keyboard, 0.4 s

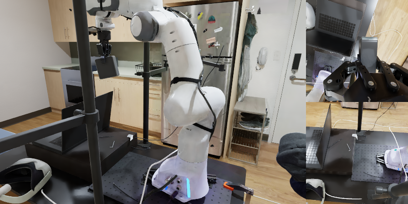R -277 104 1131, -3 100 -3, 22 4 97, 39. Camera 574, 0 30 95, 100 0 0

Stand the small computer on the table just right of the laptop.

> a6 f10 w9 i1 e5 l2 x39
